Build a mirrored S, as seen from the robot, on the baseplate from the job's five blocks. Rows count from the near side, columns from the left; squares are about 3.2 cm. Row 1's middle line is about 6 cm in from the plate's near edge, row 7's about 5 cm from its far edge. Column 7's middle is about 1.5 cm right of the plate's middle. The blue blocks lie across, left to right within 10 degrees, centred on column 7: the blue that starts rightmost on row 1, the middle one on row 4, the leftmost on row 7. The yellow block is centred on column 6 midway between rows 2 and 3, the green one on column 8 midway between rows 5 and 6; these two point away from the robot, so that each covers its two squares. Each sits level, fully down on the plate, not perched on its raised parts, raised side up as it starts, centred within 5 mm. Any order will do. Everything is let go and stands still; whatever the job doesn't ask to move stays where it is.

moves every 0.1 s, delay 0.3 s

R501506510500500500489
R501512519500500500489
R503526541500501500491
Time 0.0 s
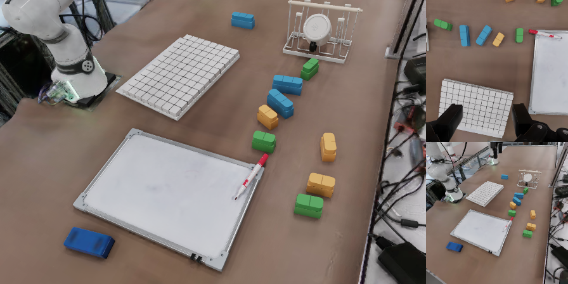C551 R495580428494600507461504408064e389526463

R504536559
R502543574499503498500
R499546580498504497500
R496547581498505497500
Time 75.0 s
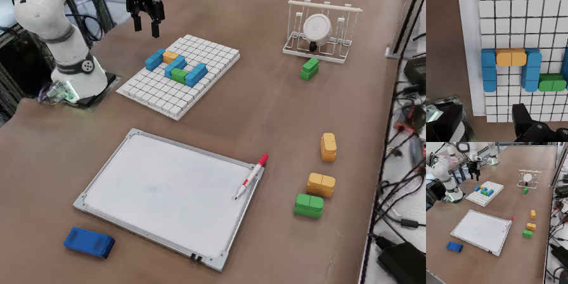C551 R424651491485596479582500442064e333526477

R499502499
R499503499
R499503499
R500502499
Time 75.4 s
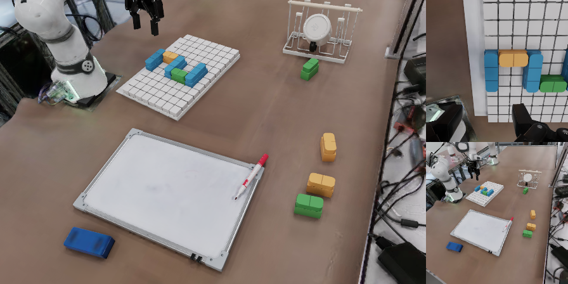C551 R424650492485597479582500443064e331527476

hold
hold
R502501500
R502501500
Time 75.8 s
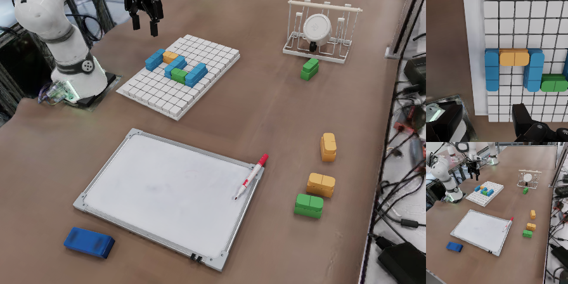C551 R424650492485597479582500443064e331527476

R502501500
R502501500
R502501500
R502501500
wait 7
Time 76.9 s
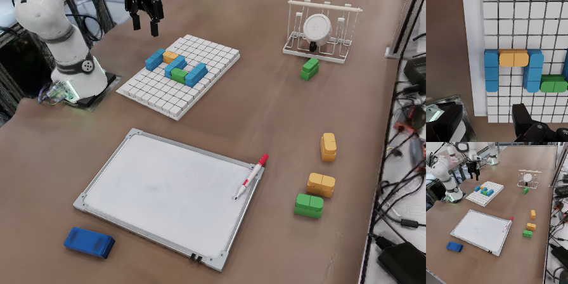C551 R424650492485597479582500443064e331527476

hold
hold
hold
hold
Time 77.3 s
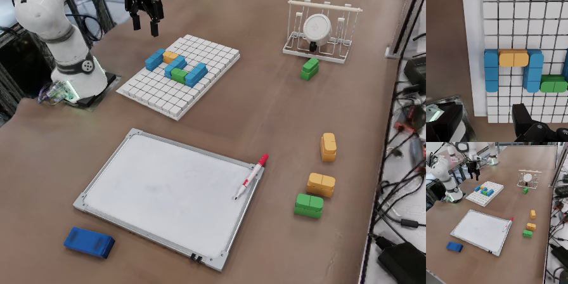C551 R424650492485597479582500443064e331527476

hold
hold
hold
hold
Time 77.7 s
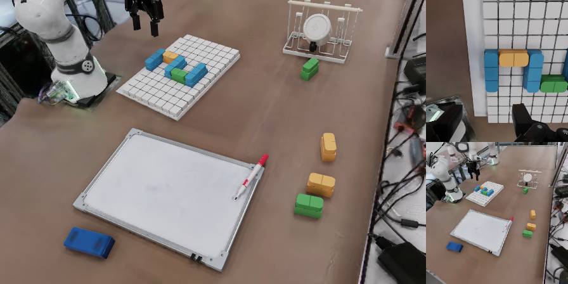C551 R424650492485597479582500443064e331527476

done
